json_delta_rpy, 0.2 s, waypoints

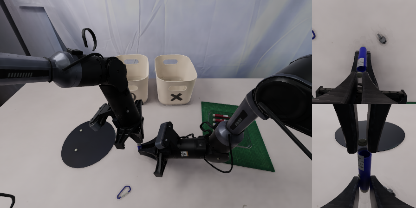R 255 40 51, 21 91 -37, 97 -23 -2, 12. L 257 52 115, -8 -24 -97, 98 -22 -2, 7. Camera -9 1 493, 74 -1 -68, -1 -100 0

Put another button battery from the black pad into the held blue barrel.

{"right": {"position": {"x": -0.1, "y": 0.2, "z": 0.0}, "rotation": {"roll": -0.1, "pitch": 0.0, "yaw": 0.0}, "grip": 0.00}, "left": {"position": {"x": 0.2, "y": -0.9, "z": -6.3}, "rotation": {"roll": -1.1, "pitch": 0.2, "yaw": 0.0}, "grip": 0.00}}
